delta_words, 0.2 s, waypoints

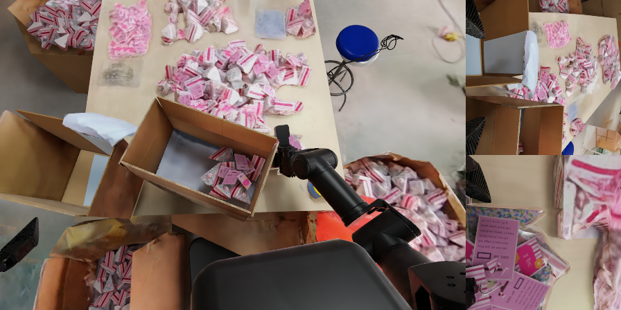R 174 997 315, -7 91 40, 99 1 14, 77. L -422 494 47, 20 59 78, 97 0 -26, 95. Camera 1030, 0 95 30, 100 0 0

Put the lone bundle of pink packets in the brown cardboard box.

R left 2 down 4 away 1 tipaway 0 close 1
